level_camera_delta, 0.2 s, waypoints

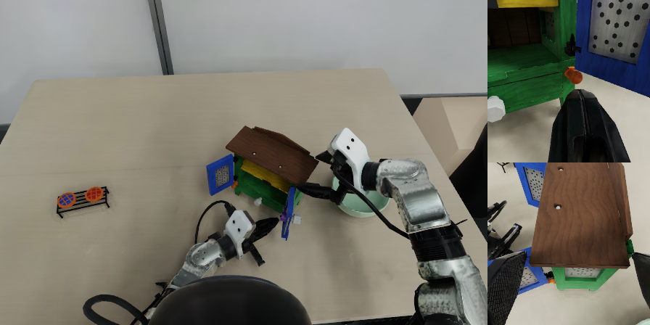R 142 489 371, -72 51 46, 54 0 84, 81. L 81 614 333, 85 0 52, 52 -1 -85, 0. Camera 671, 2 78 63, 100 -2 0

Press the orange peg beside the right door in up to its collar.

R500500500499500501501 L509498503501501500500
